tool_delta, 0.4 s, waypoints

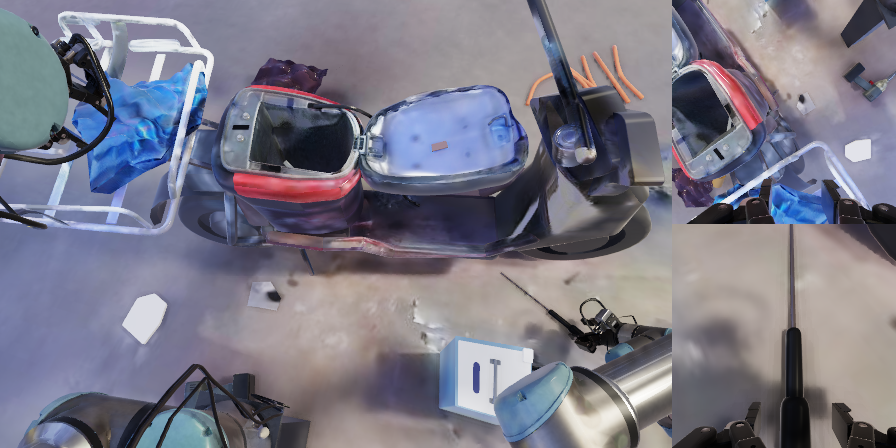R 649 1358 251, -29 91 30, 73 0 69, 62. L -352 383 340, -3 98 21, -65 14 -74, 44. Camera 1397, -8 90 43, 100 9 0

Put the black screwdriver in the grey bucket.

R486500514500500501501 L500500500500500500501
